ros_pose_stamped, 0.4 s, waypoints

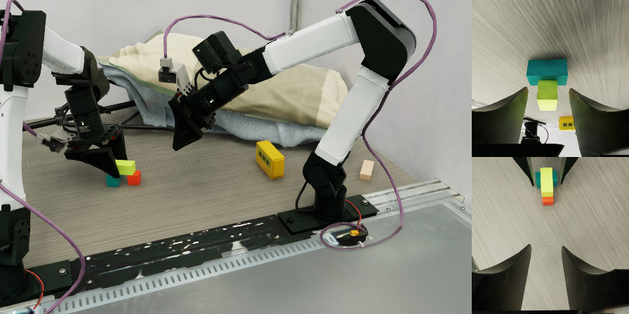R 222 -55 121, 38 70 -61, 87 -49 -1, 47. L 295 78 41, -9 -13 -99, 89 -45 -2, 62. Camera -699 160 580, 83 -31 -47, -35 -94 0
right_pose: {position: {x: 0.2219, y: -0.0550, z: 0.1215}, orientation: {x: -0.775, y: -0.451, z: -0.379, w: 0.228}}
right_gripper: {position: 0.0474}
left_pose: {position: {x: 0.2948, y: 0.0781, z: 0.0407}, orientation: {x: 0.847, y: 0.525, z: -0.075, w: 0.033}}
left_gripper: {position: 0.0619}

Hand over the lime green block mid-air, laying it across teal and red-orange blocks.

right_pose: {position: {x: 0.2219, y: -0.0550, z: 0.1215}, orientation: {x: -0.775, y: -0.451, z: -0.380, w: 0.229}}
right_gripper: {position: 0.0479}
left_pose: {position: {x: 0.2781, y: 0.0928, z: 0.0877}, orientation: {x: 0.846, y: 0.525, z: -0.097, w: -0.001}}
left_gripper: {position: 0.0617}
